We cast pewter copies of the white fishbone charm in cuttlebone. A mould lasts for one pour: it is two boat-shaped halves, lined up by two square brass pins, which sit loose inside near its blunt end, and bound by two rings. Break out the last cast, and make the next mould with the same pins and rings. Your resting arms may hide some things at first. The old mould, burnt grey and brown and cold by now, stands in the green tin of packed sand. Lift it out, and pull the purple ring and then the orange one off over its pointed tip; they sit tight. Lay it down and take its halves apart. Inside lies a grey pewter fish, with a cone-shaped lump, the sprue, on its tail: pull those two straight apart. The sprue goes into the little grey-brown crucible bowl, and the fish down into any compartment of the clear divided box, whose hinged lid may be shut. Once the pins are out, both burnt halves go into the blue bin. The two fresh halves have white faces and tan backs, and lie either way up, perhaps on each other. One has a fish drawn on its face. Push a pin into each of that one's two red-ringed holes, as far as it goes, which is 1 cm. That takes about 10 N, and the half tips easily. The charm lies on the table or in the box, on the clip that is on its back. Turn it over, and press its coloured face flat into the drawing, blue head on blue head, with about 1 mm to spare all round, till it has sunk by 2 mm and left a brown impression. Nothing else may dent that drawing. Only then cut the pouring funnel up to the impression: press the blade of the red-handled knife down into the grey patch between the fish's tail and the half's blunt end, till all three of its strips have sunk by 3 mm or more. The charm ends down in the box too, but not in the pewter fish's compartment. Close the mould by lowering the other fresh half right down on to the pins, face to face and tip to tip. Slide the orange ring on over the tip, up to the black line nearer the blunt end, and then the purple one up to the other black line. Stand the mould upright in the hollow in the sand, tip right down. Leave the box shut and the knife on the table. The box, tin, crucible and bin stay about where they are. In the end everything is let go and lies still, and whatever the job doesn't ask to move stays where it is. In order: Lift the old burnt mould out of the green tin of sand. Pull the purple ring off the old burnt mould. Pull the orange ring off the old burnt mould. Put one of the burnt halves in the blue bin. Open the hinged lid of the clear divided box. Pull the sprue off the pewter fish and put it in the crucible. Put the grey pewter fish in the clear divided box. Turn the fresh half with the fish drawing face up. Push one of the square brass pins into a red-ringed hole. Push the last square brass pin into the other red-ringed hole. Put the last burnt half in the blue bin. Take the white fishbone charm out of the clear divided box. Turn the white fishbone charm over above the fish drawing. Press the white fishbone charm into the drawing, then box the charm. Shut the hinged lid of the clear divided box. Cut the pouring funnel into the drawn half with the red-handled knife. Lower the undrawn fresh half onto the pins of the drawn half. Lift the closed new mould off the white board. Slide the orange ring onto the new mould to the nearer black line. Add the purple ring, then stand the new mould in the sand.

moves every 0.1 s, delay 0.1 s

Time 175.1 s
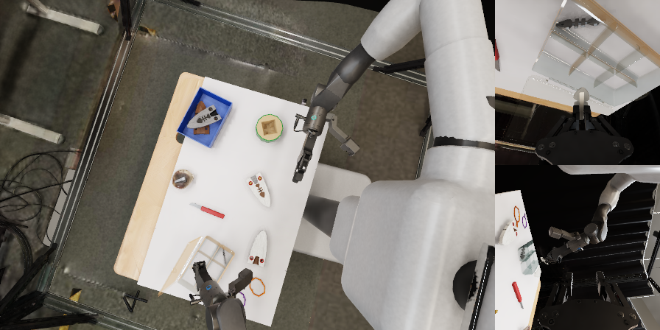C586 R537672250465488407502401512035e595614342 L459707180454588512499513401007e515607108

L499500494
L499500494
L499500497
hold
hold
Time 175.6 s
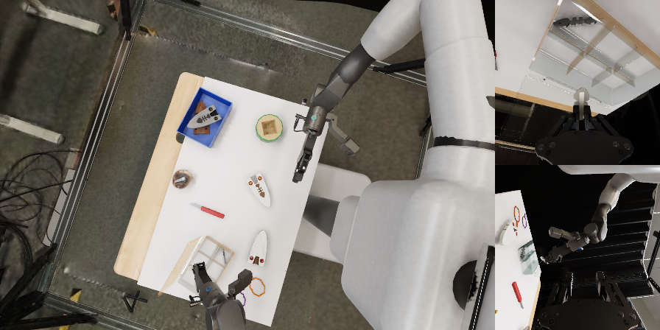C586 R537672250465488407502401512035e595614342 L458707179453588512500513401007e515607108

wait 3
L499512499
L499521498
L501521500
L502517505
L501515505
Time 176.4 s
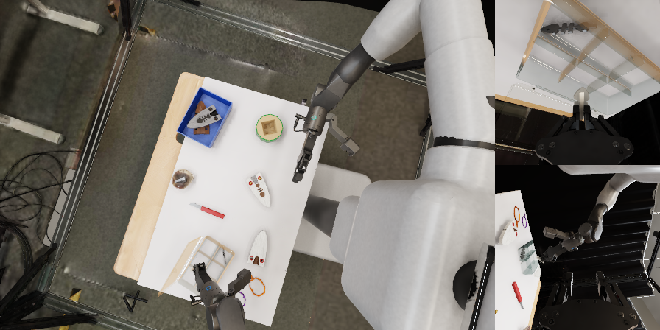C586 R537672250465488407502401512035e595614342 L457714176453588511501513401007e515609109

L502514505
L502509505
L502507506
L502507507
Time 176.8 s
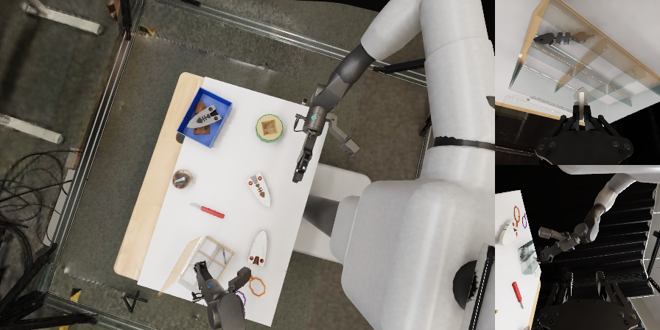C586 R537672250465488407502401512035e595614342 L457718176453588511501513401007e513611111

L502509507
L502509506
L501508506
L501506506
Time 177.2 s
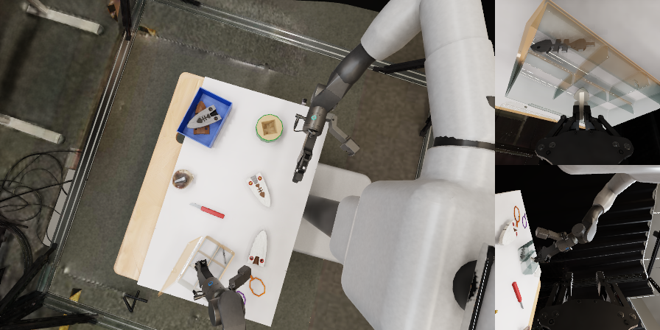C586 R537672250465488407502401512035e595614342 L457721176453588511501513401007e513612112

L502503506501501500514
L502502506501501500508
L502501506500501500505
L501500505
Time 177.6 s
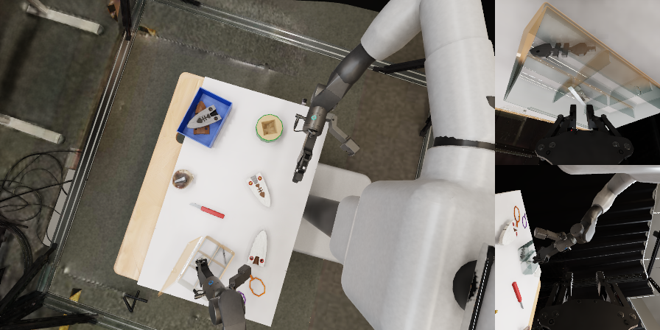C586 R537672250465488407502401512035e595614342 L457722176453588511502513401015e512612112

L501500506
L502500506
L501500504
L501500502
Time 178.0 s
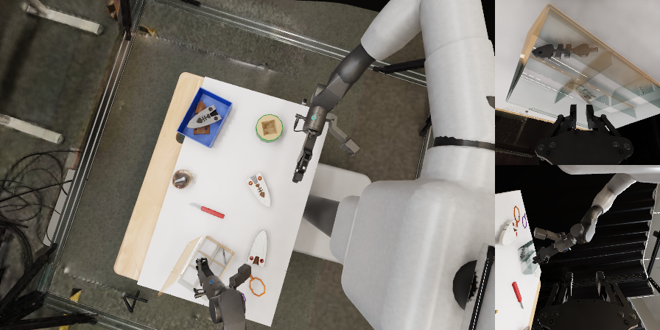C586 R537672250465488407502401512035e595614342 L458722177453588511501513401015e512612112

hold
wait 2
L500478501
L500456501500500499500
L498443503498497495485
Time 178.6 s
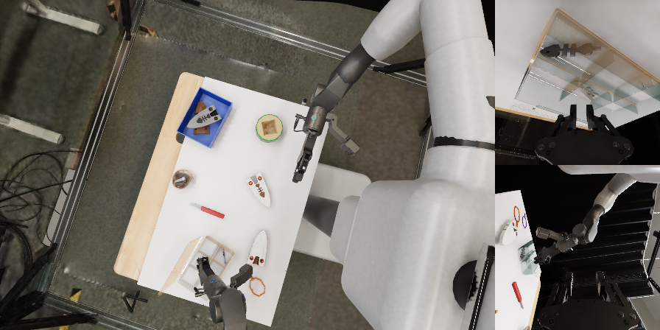C586 R537672250465488407502401512035e595614342 L459718179455588511499512401015e512610112

L499443505495495491485
L498442511495496490493
L499443514494497490500
L496443516494497489500
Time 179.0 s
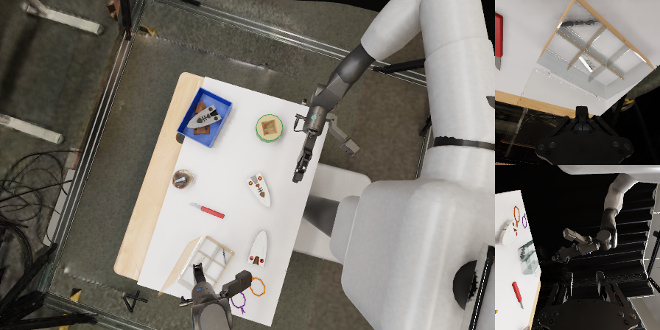C586 R537672250465488407502401512035e595614342 L462694181471596500508502400000e510601113

L494444518495497488500
L482452522496498487500
L473461526497500485500
L468487522501501490500e479475544
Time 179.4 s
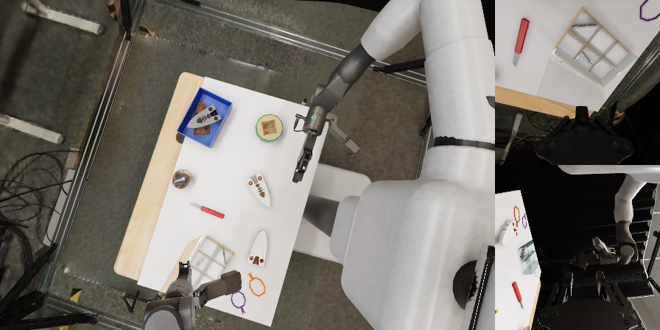C586 R537672250465488407502401512035e595614342 L459676190494600493508494401000e503594125

L464508513502502497500
L472520508503503496500
L477525509503503496500
L481526507503502497500e492504524
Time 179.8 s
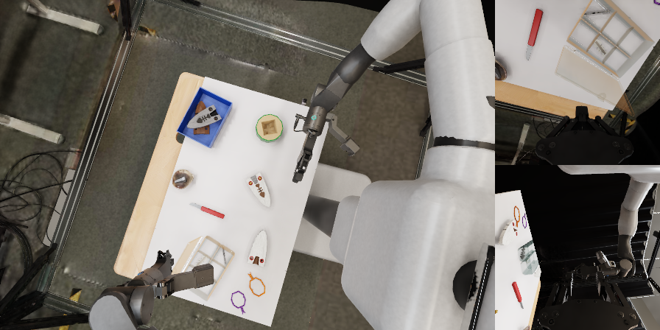C586 R537672250465488407502401512035e595614342 L446681195498600497503497400000e497591138

L486524506503502498500e494501521
L489515501
L494514500
L499515500
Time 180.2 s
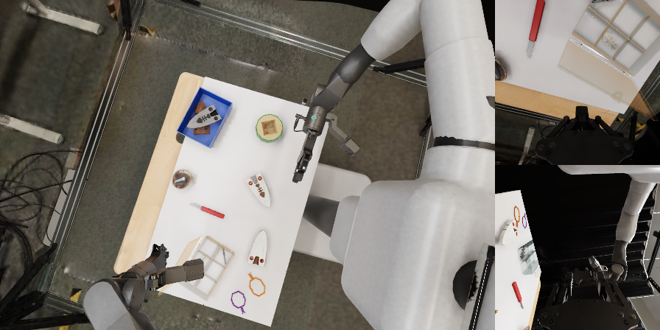C586 R537672250465488407502401512035e595614342 L442688196499600500501500400000e495593144

L501514500
L500511500e499499505
L500509500e499498505
L499507499
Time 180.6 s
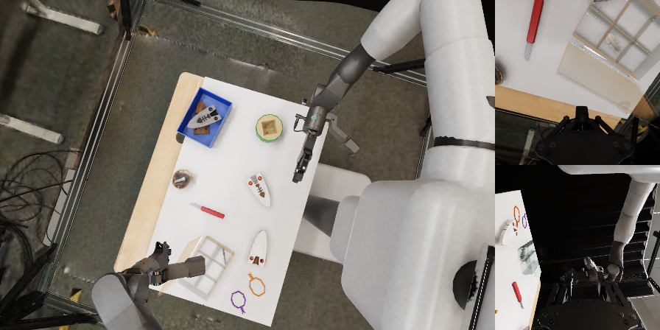C586 R537672250465488407502401512035e595614342 L443693196500600500500500400000e494595146

L499507500
L500509500
L500507500
L500504500
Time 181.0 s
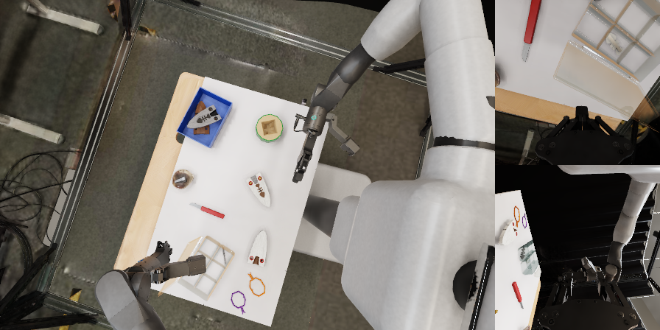C586 R537672250465488407502401512035e595614342 L442695196500600500501500400000e494595146

hold
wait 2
L504497497
L509492494
L512489489
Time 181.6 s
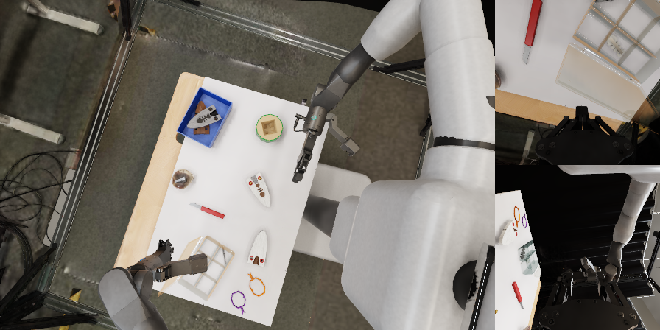C586 R537672250465488407502401512035e595614342 L444695197500600500500500400000e494595146

L512489486
L515490485
L518491484
L523496481
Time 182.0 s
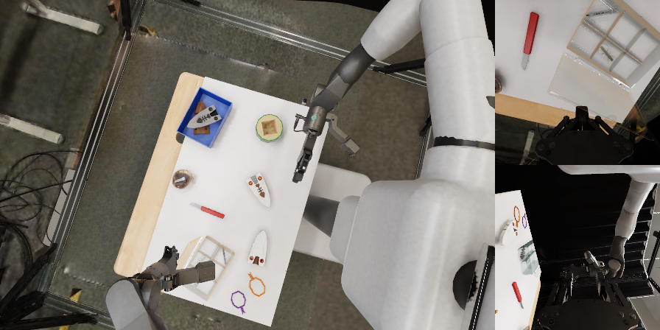C586 R537672250465488407502401512035e595614342 L451691193500600500500500400000e497591137

L527501479
L529507477
L529512478
L522510483
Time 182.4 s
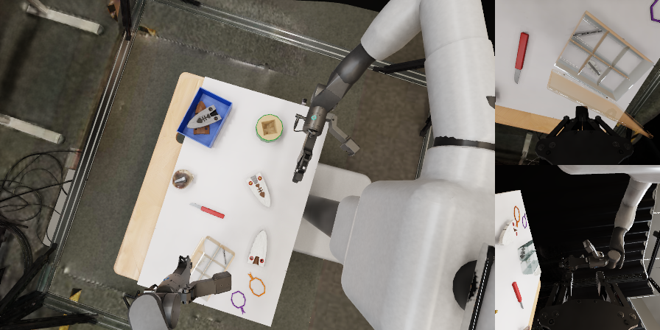C586 R537672250465488407502401512035e595614342 L461693185499600499500499400000e501590128

L521514485
L522519484
L521518484
L520520485
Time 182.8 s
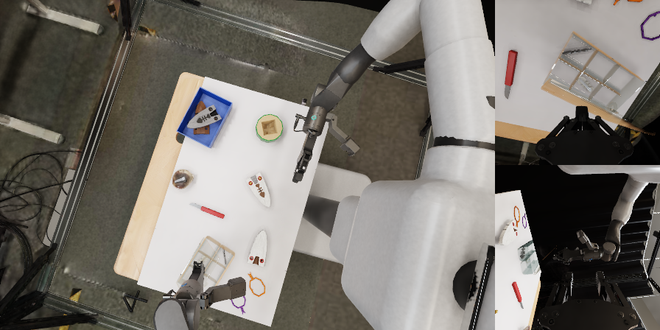C586 R537672250465488407502401512035e595614342 L469699180500600499500499400000e505593121

L519524485
L518523486e509518485
L515520489e508518487
L512518492
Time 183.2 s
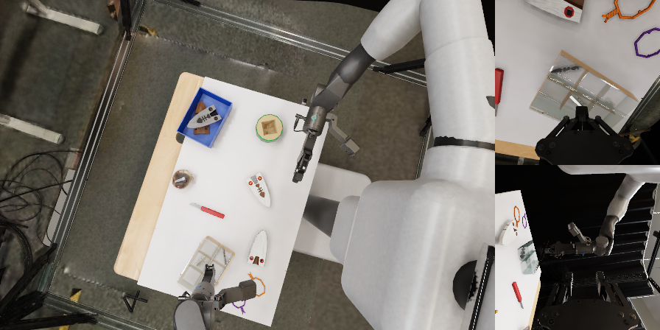C586 R537672250465488407502401512035e595614342 L475708176499600499500499400000e507597118

L511517493
L508514493
L507511493
L505509494
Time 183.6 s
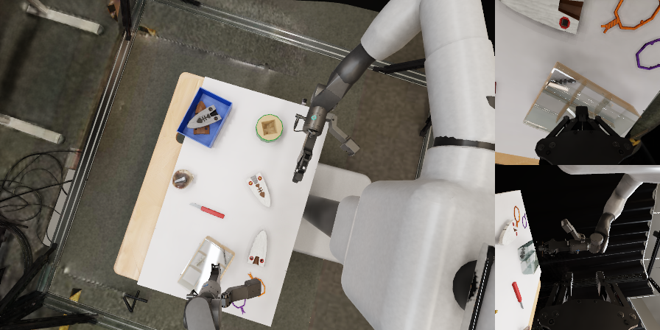C586 R537672250465488407502401512035e595614342 L478713174499600500500500400000e507600117

L504508495
L503507495e504508495
L503507495e504509495
L503507495
